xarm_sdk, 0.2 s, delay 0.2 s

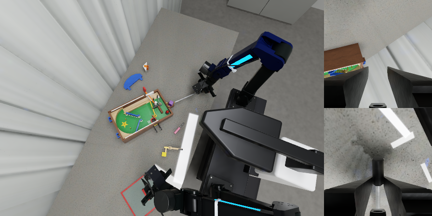R 221 -261 37, 16 19 -97, -76 65 0, 19. L 326 313 218, 77 0 -64, 36 82 44, 30. Camera 303 190 962, 11 -26 -96, -92 -39 0
right.set_servo_cartesian([220.7, -260.6, 37.5, -180.0, 14.4, -130.6])
right.set_gripper_position(192)
left.set_servo_cartesian([326.1, 312.9, 218.3, 145.3, 39.3, 132.8])
left.set_gripper_position(303)

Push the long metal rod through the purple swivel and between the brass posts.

right.set_servo_cartesian([222.7, -259.7, 36.7, -180.1, 12.3, -131.8])
right.set_gripper_position(0)
left.set_servo_cartesian([326.1, 312.7, 218.4, 145.4, 39.3, 132.7])
left.set_gripper_position(302)
